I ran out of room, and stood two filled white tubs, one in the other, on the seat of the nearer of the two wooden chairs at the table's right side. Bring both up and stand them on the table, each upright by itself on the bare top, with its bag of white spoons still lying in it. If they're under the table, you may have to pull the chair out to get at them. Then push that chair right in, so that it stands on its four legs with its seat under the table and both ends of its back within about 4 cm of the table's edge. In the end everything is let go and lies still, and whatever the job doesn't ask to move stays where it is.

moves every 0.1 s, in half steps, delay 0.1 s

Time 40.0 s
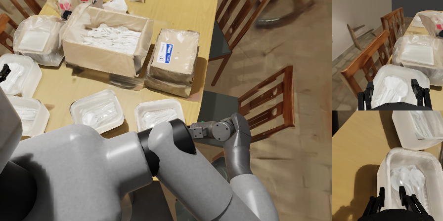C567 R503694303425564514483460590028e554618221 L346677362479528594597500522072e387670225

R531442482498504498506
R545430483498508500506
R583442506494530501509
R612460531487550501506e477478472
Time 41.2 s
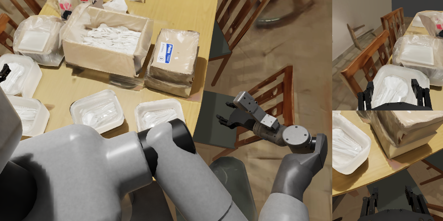C567 R564671321456563563569479569053e550612215 L346677362479528594597500522072e387670225

R632500544497554512507e510546527
R632502544499554512505e511552531
R629500547501554513507
R629502545500552510505
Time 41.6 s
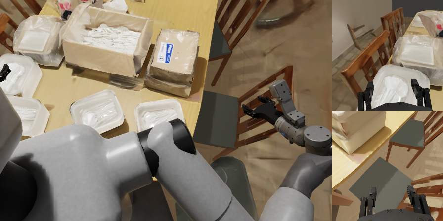C567 R591672330478562576592488536061e554618221 L346677362479528594597500522072e387670225

R629502545500552510507
R629502545499552512505
R621500544499550512506
R616500540500548510500e522536564
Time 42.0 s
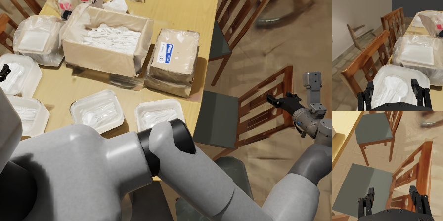C567 R618673339503563578600496499069e559623231 L346677362479528594597500522072e387670225

R585500531501534506500e515530553
R558496525503522505500
R528498512501512504500
R509498504
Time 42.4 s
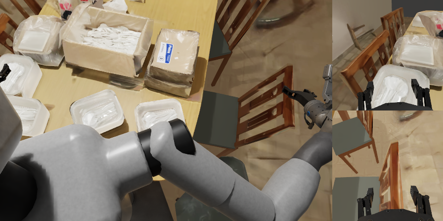C567 R631673343515563576598500481070e562627239 L346677362479528594597500522072e387670225

hold
hold
R502516509
R502532517
R501548523500498500496
